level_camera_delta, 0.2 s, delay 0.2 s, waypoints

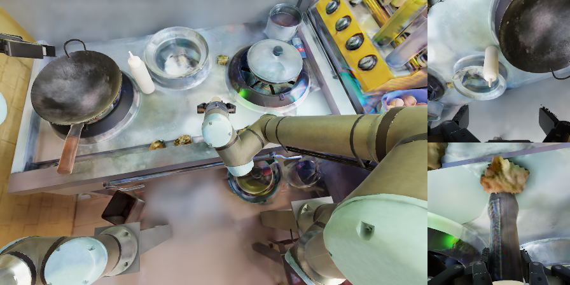R 11 652 406, 0 71 70, -100 0 0, 41. L -419 347 375, 23 74 63, -94 0 34, 88. Camera 774, 0 94 35, 100 0 0

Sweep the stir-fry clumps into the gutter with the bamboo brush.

R504499489500500500460 L500500500499499500500
